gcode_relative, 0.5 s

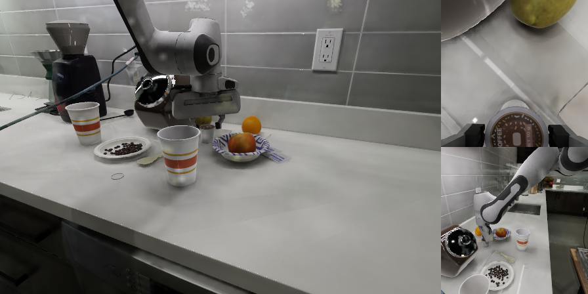R 680 -16 49, 0 0 -100, 71 -71 0, 55. Camera 52 -349 296, 83 38 -41, 42 -91 0

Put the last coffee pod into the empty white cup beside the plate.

G91 G1 X0.0 Y0.0 Z0.0 A0.0 B0.0 C0.0 S43.8
